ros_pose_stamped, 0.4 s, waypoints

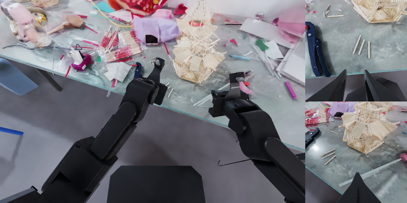R 484 -191 139, 86 16 -49, 18 -98 0, 0. L 523 10 105, 59 -26 -76, -43 -90 -2, 29. Base. Camera 217 25 538, 50 0 -87, 0 -100 0
right_pose: {position: {x: 0.4843, y: -0.1914, z: 0.1390}, orientation: {x: -0.860, y: -0.080, z: -0.503, w: 0.045}}
right_gripper: {position: 0.0000}
left_pose: {position: {x: 0.5226, y: 0.0097, z: 0.1053}, orientation: {x: 0.914, y: -0.210, z: 0.341, w: 0.066}}
left_gripper: {position: 0.0293}
base: {forward: 0.0000, left: 0.0000, turn_left: 0.000}

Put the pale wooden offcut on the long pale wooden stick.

right_pose: {position: {x: 0.4845, y: -0.1912, z: 0.1387}, orientation: {x: -0.858, y: -0.080, z: -0.506, w: 0.045}}
left_pose: {position: {x: 0.5181, y: 0.0075, z: 0.1163}, orientation: {x: 0.912, y: -0.205, z: 0.348, w: 0.072}}
left_gripper: {position: 0.0302}
base: {forward: -0.0007, left: 0.0008, turn_left: 0.001}
